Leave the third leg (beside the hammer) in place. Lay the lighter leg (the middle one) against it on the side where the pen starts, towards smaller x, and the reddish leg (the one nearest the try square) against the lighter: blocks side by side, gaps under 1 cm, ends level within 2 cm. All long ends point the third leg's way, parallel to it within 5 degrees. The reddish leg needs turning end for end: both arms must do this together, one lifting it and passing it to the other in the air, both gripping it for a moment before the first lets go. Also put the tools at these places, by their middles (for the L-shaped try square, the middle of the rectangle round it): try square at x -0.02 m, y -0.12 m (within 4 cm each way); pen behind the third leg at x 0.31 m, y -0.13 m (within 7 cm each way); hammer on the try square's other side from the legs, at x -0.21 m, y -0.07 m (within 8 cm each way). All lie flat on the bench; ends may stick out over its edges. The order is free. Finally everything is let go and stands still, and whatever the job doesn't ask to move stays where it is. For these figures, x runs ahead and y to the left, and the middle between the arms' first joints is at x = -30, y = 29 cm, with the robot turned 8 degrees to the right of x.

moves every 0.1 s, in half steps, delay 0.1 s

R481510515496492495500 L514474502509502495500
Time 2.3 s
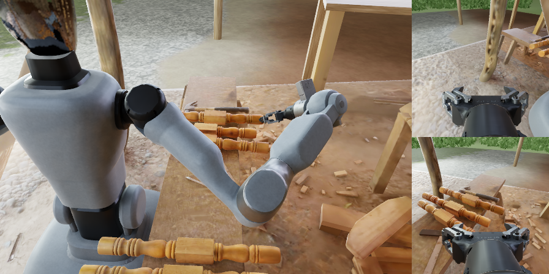C536 R562648478467559574592501540102e527623358 L274648498544561566584498446102e291628373

R461522531494484492500 L529446505519504492500
R464518526495486494500e518460503 L522456503516502495500e507486479
R464520526494486492490e520452502 L525456503515502493500e504474476
R458530528491484489490 L530452499515504493500
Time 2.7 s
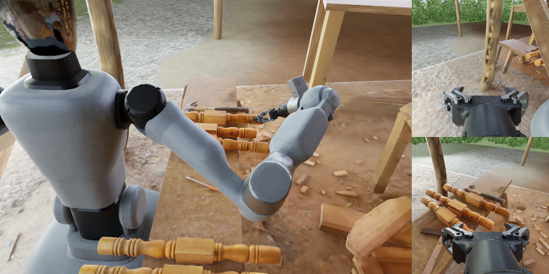C536 R556652484464563569588498547099e530619360 L279639499549550572583500444102e293628371

R446530538491478489492 L535438503521504494500
R463522524494486492500 L522456503515502496500e506488485
R464520526494486492494e522466518 L524456504515502493500e503480482
R458526531493482491494e527458527 L530450502517504492500
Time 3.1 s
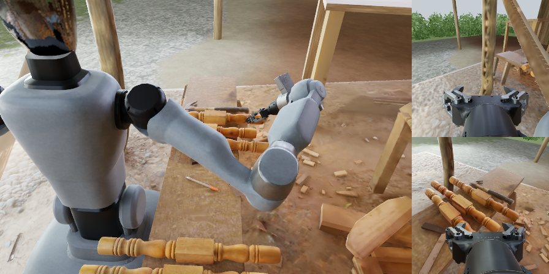C536 R549656490461568563582495557090e535614365 L285628499552538576582502443102e295628368

R446530535490478487500 L535440503522504493500
R463522521494486492500 L522458503516502495500
R463520521495486494495 L525456503515504493500e505498491
R460524527493484491495 L532442505519504492500e505498491
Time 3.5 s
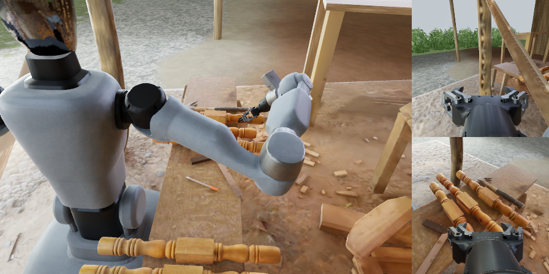C536 R541660496459573555575492566085e540608371 L290617499556524579580505441102e297630367

R451524534491480489500 L535440503519504492500
R466516522494486492500 L524460501513502494500
R470516517494486492500 L525458503516502495500
R463518521493482491500 L532444502521504491500
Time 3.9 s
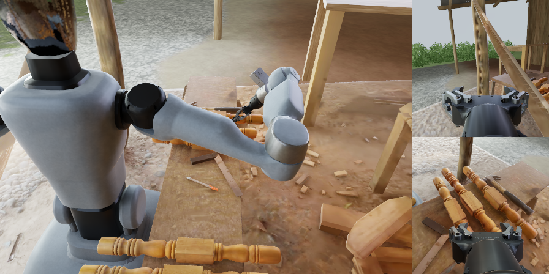C536 R534663501459578547566491574082e544604379 L296607500559512580580508440102e298632366

R453520527491480489500 L541436503522506493500e507516505
R470514517494486492500 L527458502515504496500e503504500
R472512512494486492494 L534466501513506497500
R467514516493482491494 L542454502515506496500
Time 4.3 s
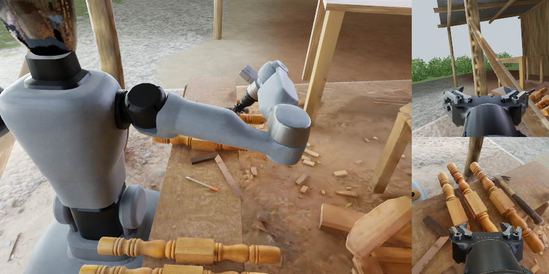C536 R528665506459583539557490582080e547600388 L302597500562500579578512439102e299635367

R458514521491480489500 L552446502517508496500
R473512514492488493500 L536466500512506498500
R475510510492486493500 L543474499508508501500
R470510511491484492500 L556466499511510504500
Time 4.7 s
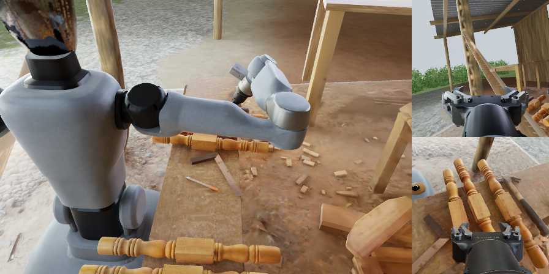C536 R522667510460587530547492588076e549596398 L310589500565492576576516437102e299637370

R461510516491480489500 L568462499512514506500
R475508510494486492500 L546476499508508504500
R476506509494486492500 L547484498505510506500
R475508510493484491500 L563484496503512510500
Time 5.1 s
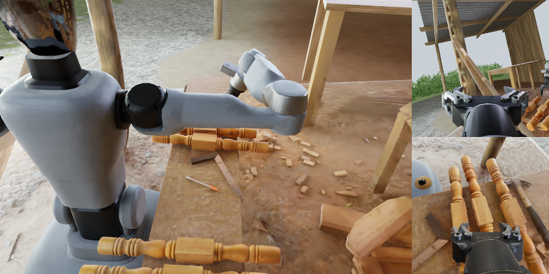C536 R516668513463590521536493593076e550593407 L321584500571490570570523433102e297637372

R464508513491480489500 L577482494504516515500
R478506507492488493500 L550488496503510510500
R476506509493488495500 L549494497502510512500
R473508511493484491500 L563496496500514516500
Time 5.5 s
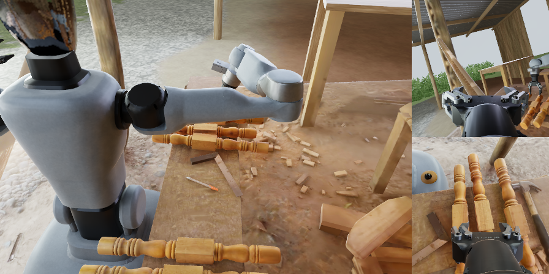C536 R511668516466593513526496596076e549590417 L333582499577495564562529427102e293635376

R464508513491480489500 L577496494499516518500
R476504509494486492500 L552498494500510513500
R484506505495490494500 L550498496500510513500
R484506505495490494500 L563500496500512516500
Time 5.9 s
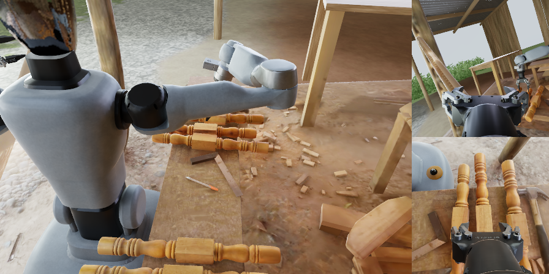C536 R506669518471595506516499599076e548587426 L345581499582504557552535422102e289631380

R479506506493488495500 L576500493499516518500
R488504504495492497500 L550500496497510512500
R498504501 L549500497498510514500
R502502499e497484502 L563500496500514516500
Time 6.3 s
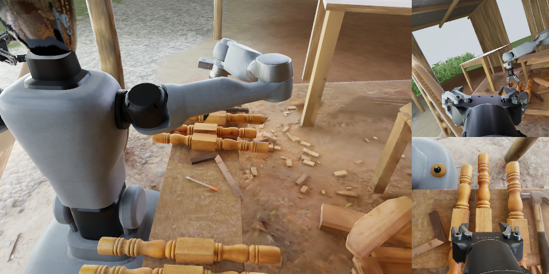C536 R503669520473596502511501599076e547585431 L357581498586513549541539418102e283626387

Re498482501 L576500493499516518500
L546500494499510511500
L546498494500510513500
L560498495500512516500
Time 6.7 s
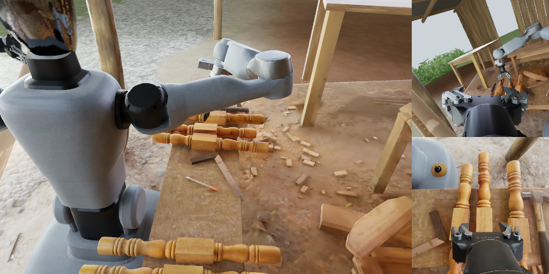C536 R503669519473596501511502599076e547583432 L369581497588523542530542414102e278618396

L568496492501514517500
L565498492500514516500
Re497486500 L571498492498516517500
Re497484500 L556498494498512514500
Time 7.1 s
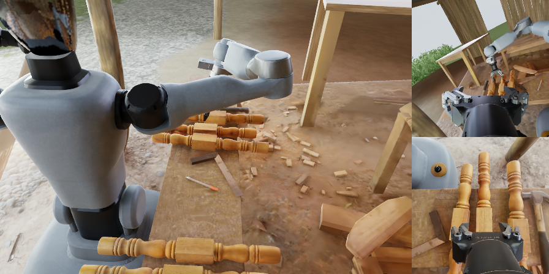C536 R503669519473596501510502599076e546583432 L383581496589534532515544411102e274608408

L555498495501512514500
L565496494501514517500
L550496496500510513500
L549496497500510513500
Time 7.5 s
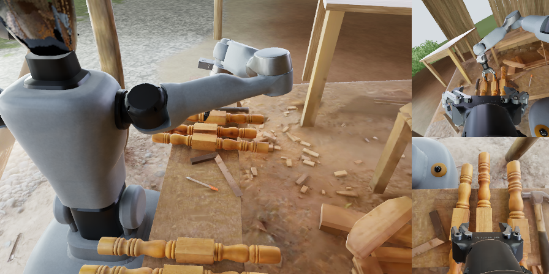C536 R503669519473596501510502599076e546581432 L395581495587543525503545411102e273596421

L562496497500514516500
L546496497499510511500
Re497484500 L544496501499508511500
Re497482500 L558496499500512516500
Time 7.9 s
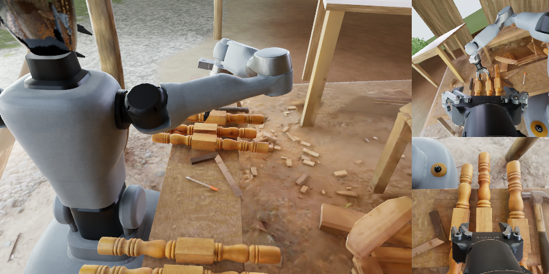C536 R502669519473596501510502599076e546581432 L405580494584551518492543410102e275585433

L543496496500510510500
L536494500501506507500
L538496500500508510500
L540498496499510511500
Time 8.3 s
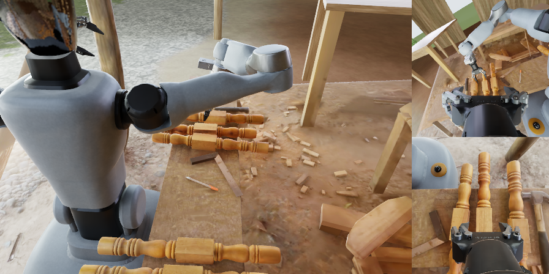C536 R503669519473596501510502599076e546579432 L415581493581558511482542411102e279575442

L526496500499504506500e519456518
L521496501501504504500e516460508
Re497486500 L520498502499504506500
Re496484501 L518498501499504506500
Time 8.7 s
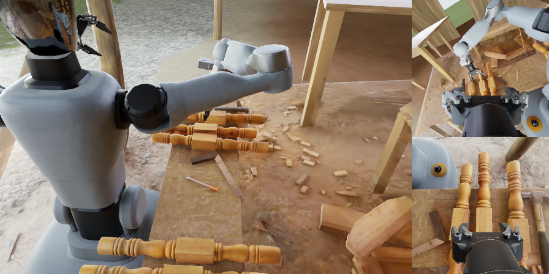C536 R503669519473596501510502599076e546578432 L420580493578562508477541412102e283568447

L513498500
L511500501500502503500
L511498501e512470498
L513498500500502503500e513466494
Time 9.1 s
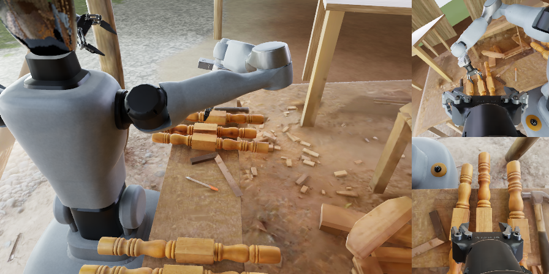C536 R503669519473596501510502599076e545577433 L423580493577563506474540412102e286563449

L510498503501502504500
L507500502
hold
Re497490500
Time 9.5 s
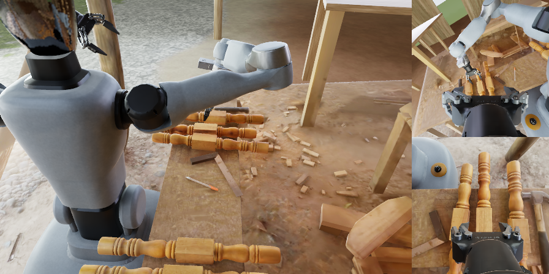C536 R503669519473596501510502599076e545577433 L425580493576565506473540412102e287560449

Re497490500
hold
hold
hold
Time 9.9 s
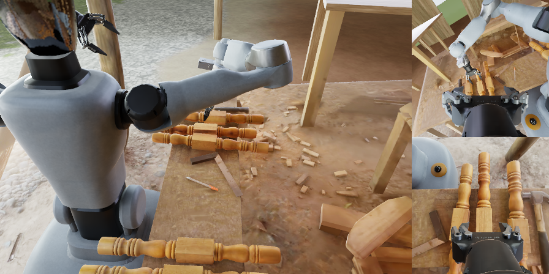C536 R503669519473596501510502599076e545576433 L425580493576565506473540412102e287560449

R492530503
R487556506500502500500
R489548496
R491542495
R488542502
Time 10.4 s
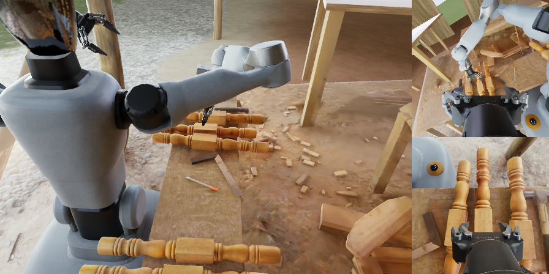C536 R501678521473596502511501599076e544577436 L425580493576565506473540412102e287560449

R490544497
R492536496
R495528497
R495522497
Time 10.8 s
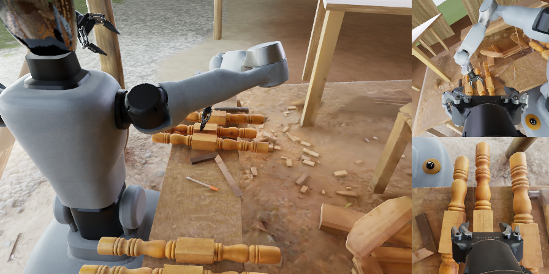C536 R499685521473596502511501599076e543578439 L425580493576565506473540412102e287560449

R496520498
R496516498
R498516497
R498514497
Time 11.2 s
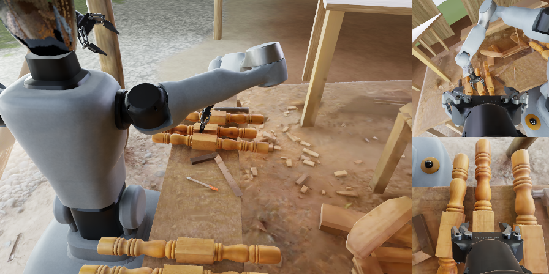C536 R498688521473596502511501599076e543579440 L425580493576565506473540412102e287560449

R498514497
R496512498
R499508498500500500460
R500504497500500500460
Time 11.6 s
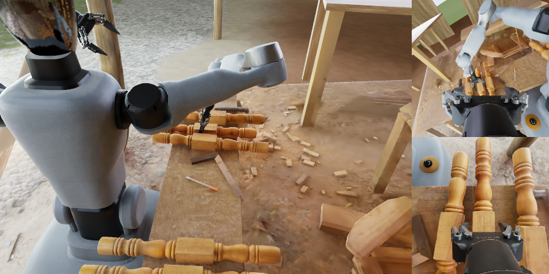C536 R498689521473596502511501599065e543579441 L425580493576565506473540412102e287560449

R500504497500500500460
R500504497500502500460
R500502497500502500460
R500504497500500500460
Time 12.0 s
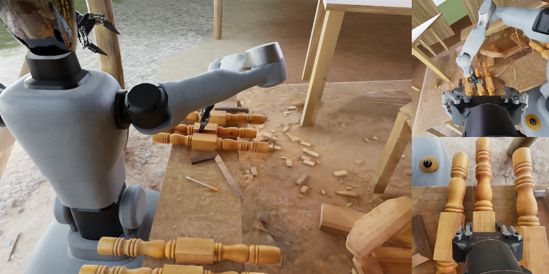C536 R498689521473596502512501599053e543579441 L425580493576565506473540412102e287560449

hold
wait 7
R504480502
R508456507
R528456532
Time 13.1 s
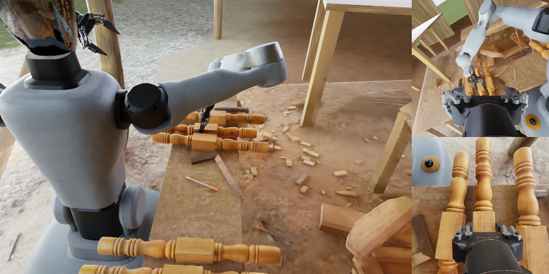C536 R498687520473596500511503599053e543579441 L425580493576565506473540412102e287560449

R541470552
R541482552
R519488531
R513500523
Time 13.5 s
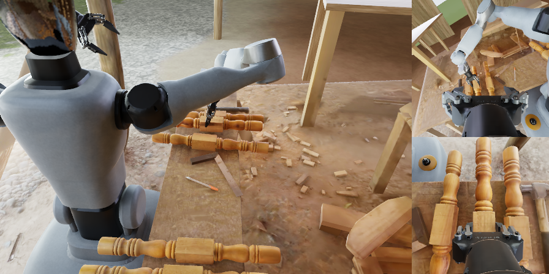C536 R506683528474597501512502599053e541578444 L425580493576565506473540412102e287560449

R511510520
R515510522500498500490
R511506520
R504506512
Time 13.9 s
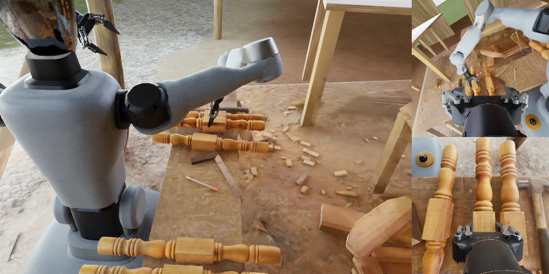C536 R509686531474597501510502599053e540578446 L425580493576565506473540412102e287560449

R499508508
R498508507
R498506507
R497506505
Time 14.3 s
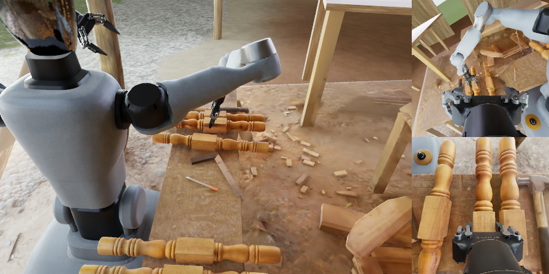C536 R509689531474597500510502599053e540579448 L425580493576565506473540412102e287560449

R497508505
R497504505
R498502504
hold
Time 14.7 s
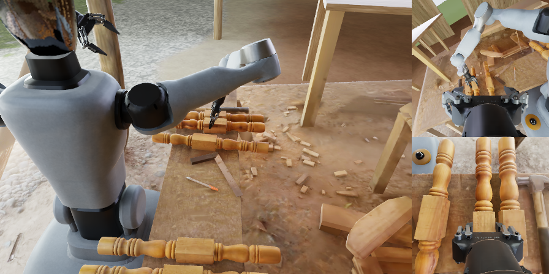C536 R509689532473596501510502599053e540579448 L425580493576565506473540412102e287560449

hold
hold
R498502501500500500514
R500500500500500500509
R499500498500500500506
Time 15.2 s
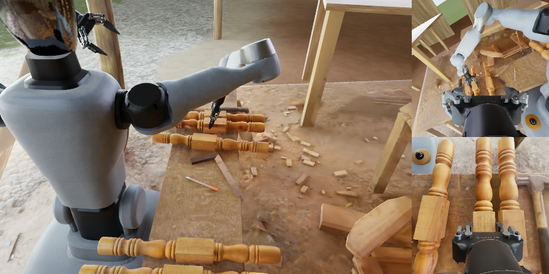C536 R509690532473596501510502599061e540579448 L425580493576565506473540412102e288559450

hold
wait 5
R501470502 L514518502497500502500
R501442502 L527536502
R493434513505510506500 L537556501492500503495
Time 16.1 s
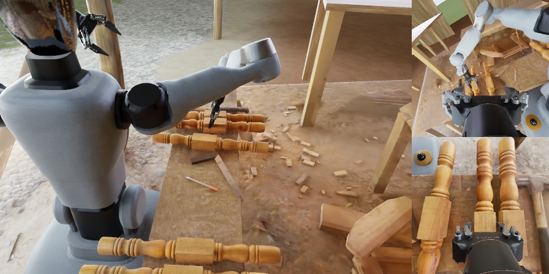C536 R509684532473596501510502599061e540578447 L427583494576565506473539412102e289558451

R485440522507520512500 L540564499491502505495
R490468513505514509500 L523542497495502504500e519478511
R488478514505516509505 L523540497494500502500e519476508
R481480518504524515505 L534550504494500502500
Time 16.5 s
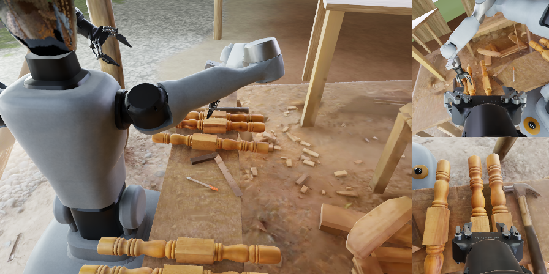C536 R506677535467594508523500597062e542578443 L434591494575566503473535410098e293555456

R487482516504518512500 L527550499494502505500
R487484516506518511500 L527550499494500505494
R481480521507524515500 L537554501492500503493
R486484514504518512500 L529550498492502503495
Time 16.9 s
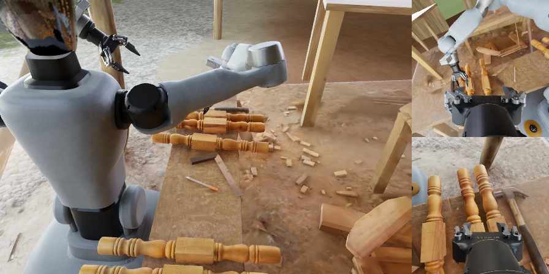C536 R503672538460590518539498592065e544579439 L441602495573568500471530409093e299553462

R486486514504518512506 L528546500494500502500e533484525
R482482519505524516506 L537552504494498502500e541484532
R487486513504518512500 L527548502494500505500
R486486514504518512500 L528546500492500503495
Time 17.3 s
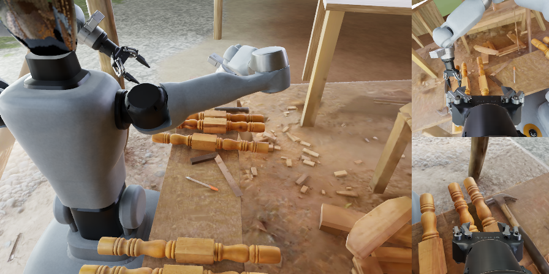C536 R500669542456586527552499586071e545581435 L447612495572570497470526408092e306551468

R479480519505524516500 L538550506494498502495
R486486511503518510500 L528546500494500502500
R486486511503516510506 L527546502494500502500
R479480519507522515506 L536552507494498502500
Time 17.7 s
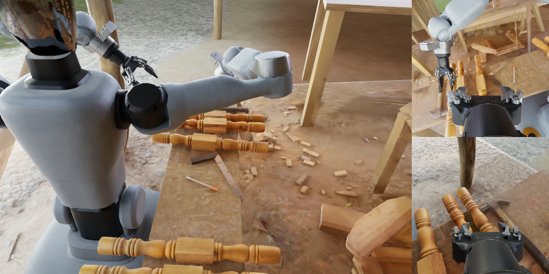C536 R497666545453580537564501577073e547583431 L454620496571570495471523407087e313551475

R487486513504518512505 L530546502492500503500
R485488510503516510500e501496489 L530544502493498501500
R484482518506522513500e501494489 L536552507493496501500
R487488510503516510500 L527548499494498502500
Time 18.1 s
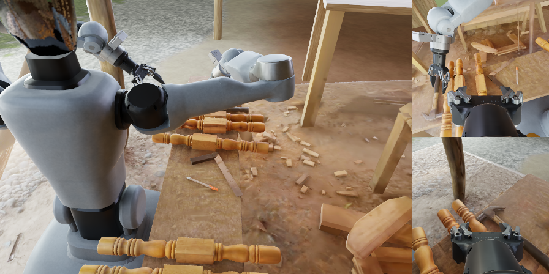C536 R493662549453574548575505566077e547584429 L461630497570571493472518406087e321554482

R487490510503516510505 L528544503494498502495
R484486515504520512505 L538550506493496501495
R486490508503514510500 L529546505494498502500
R486488508503514510500 L528546503494498502500
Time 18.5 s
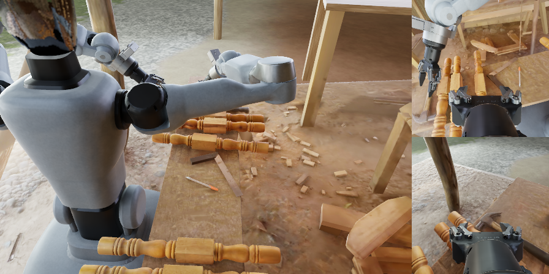C536 R490660551454569556582509557082e548585427 L468640497569572491473514405083e329558489

R486482514504520512500 L538550506493496501500
R483486508503514510500 L528546500493496501500
R484482505503516510505e501492494 L529546505494496502500
R487476510503522513505e501492492 L537552508494496502500
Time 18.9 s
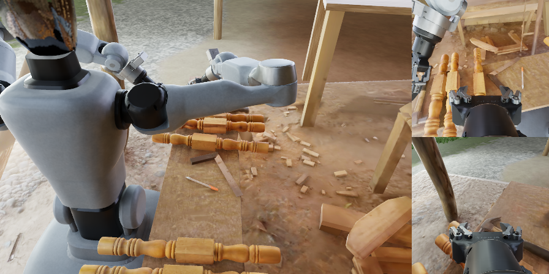C536 R488656554457564564588515545083e548586425 L474648499569572490476510403083e336563494

R487482506503514510500 L529544505494496499500e527544524
R490478503503514510500 L528544506494496499500e523550523
R490468503504522515500 L538552506493496501500
R487472500504516512500 L532544502494496502500
